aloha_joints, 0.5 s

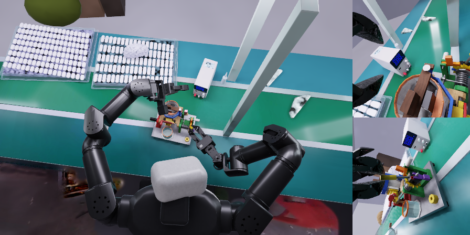R joints -105 -38 162 -127 114 29 55, 416 -70 194, 74 51 -43, -64 74 -22, 12. L joints -80 27 -86 -60 -41 -37 -21, 628 -11 232, 36 -62 -70, 7 76 -64, 75. Camera 49 -5 1389, 34 2 -94, 5 -100 0
[-1.402, 0.475, -1.508, -1.045, -0.715, -0.642, -0.358, 0.81, -1.841, -0.670, 2.826, -2.211, 1.988, 0.512, 0.957, 0.13]

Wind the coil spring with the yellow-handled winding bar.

[-1.402, 0.475, -1.508, -1.045, -0.715, -0.642, -0.358, 0.82, -1.764, -0.683, 2.820, -2.162, 2.254, 0.410, 1.050, 0.00]
